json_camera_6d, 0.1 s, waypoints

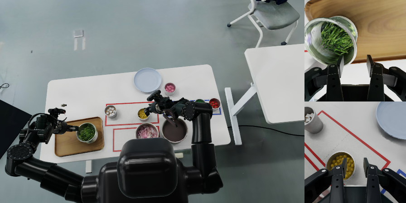R -27 36 1311, -45 2 89, 71 -60 37, 37. L -462 163 1229, 21 21 96, -98 -2 22, 45. Camera 1313, -2 -40 -91
{"right": {"position": [-0.027, 0.036, 1.311], "rotation": [-0.540, -0.800, -0.260, 0.709, -0.599, 0.373], "gripper": 0.037}, "left": {"position": [-0.462, 0.163, 1.229], "rotation": [-0.060, 0.979, -0.197, -0.976, -0.016, 0.217], "gripper": 0.045}}

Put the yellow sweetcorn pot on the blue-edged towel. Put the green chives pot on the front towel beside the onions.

{"right": {"position": [-0.028, 0.047, 1.330], "rotation": [-0.539, -0.801, -0.259, 0.709, -0.598, 0.373], "gripper": 0.036}, "left": {"position": [-0.456, 0.174, 1.254], "rotation": [-0.060, 0.978, -0.198, -0.976, -0.016, 0.218], "gripper": 0.046}}
